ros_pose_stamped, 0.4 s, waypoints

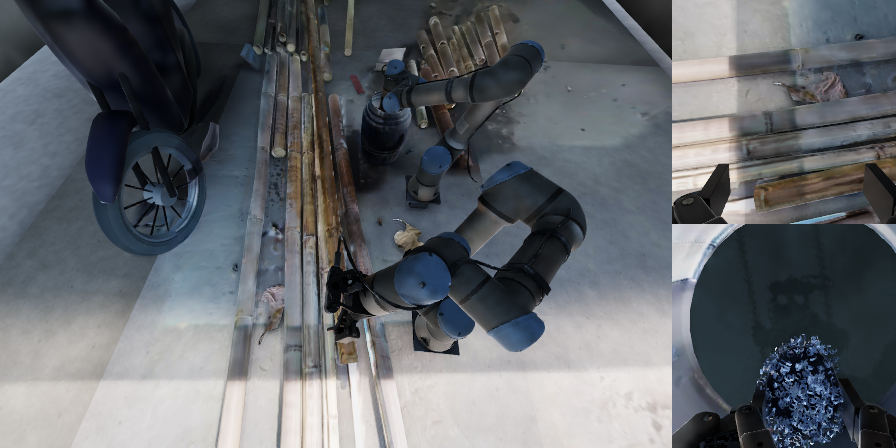R 211 -635 223, 0 0 -100, -98 17 0, 50. L 375 388 526, 48 -1 -88, 1 -100 1, 88. Camera 355 541 1191, 4 -50 -86, -100 -9 0
right_pose: {position: {x: 0.2110, y: -0.6352, z: 0.2228}, orientation: {x: -0.643, y: 0.766, z: -0.001, w: 0.002}}
right_gripper: {position: 0.0500}
left_pose: {position: {x: 0.3750, y: 0.3880, z: 0.5259}, orientation: {x: 0.969, y: 0.006, z: 0.247, w: 0.004}}
left_gripper: {position: 0.0875}

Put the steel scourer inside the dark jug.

right_pose: {position: {x: 0.2141, y: -0.6275, z: 0.1865}, orientation: {x: -0.643, y: 0.766, z: -0.001, w: 0.001}}
right_gripper: {position: 0.0109}
left_gripper: {position: 0.0876}
